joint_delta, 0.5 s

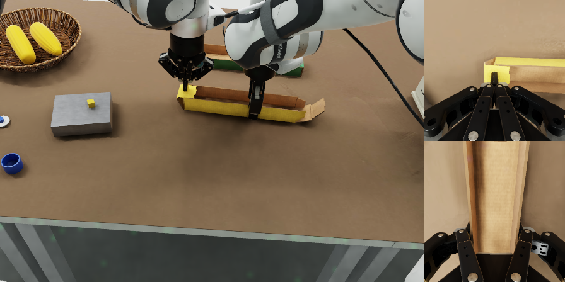R joints 32 16 -6 -123 6 138 118, 501 -129 9, -1 0 -100, -100 9 1, 54. L joints -23 21 -16 -107 9 126 -35, 522 39 53, 2 3 -100, -8 -100 -3, 0. Camera -246 -17 721, 66 -1 -75, 3 -100 4

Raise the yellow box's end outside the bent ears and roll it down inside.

R500500500500500500500494 L560442483441347551649518
